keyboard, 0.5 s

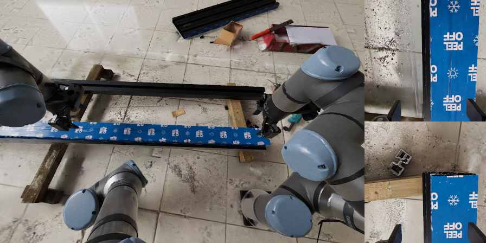R 289 525 223, -2 100 0, -4 0 -100, 82. L -392 514 244, -1 100 0, -3 -1 -100, 82. Camera 774, 0 91 41, 100 0 0

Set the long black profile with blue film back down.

R> a1 s3 L> s3
